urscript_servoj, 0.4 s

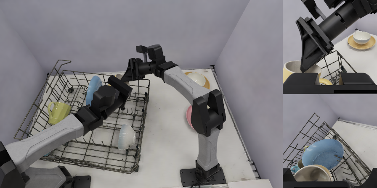R joints 24 115 101 -17 -47 22, 416 27 220, 24 90 -36, 61 -43 -67, 50. L joints -47 78 59 0 -13 7, 324 24 222, 79 -52 -34, -59 -78 -18, 6. Camera -105 -21 844, 57 -3 -82, -6 -100 0
servoj([0.4177, 2.0141, 1.7582, -0.3040, -0.8134, 0.3762]) # right
rq_move(83) # right
servoj([-0.8152, 1.3700, 1.0242, -0.0028, -0.2185, 0.1182]) # left
rq_move(235) # left

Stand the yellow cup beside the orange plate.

servoj([0.4167, 2.0112, 1.7498, -0.3069, -0.8175, 0.3744]) # right
rq_move(84) # right
rq_move(255) # left
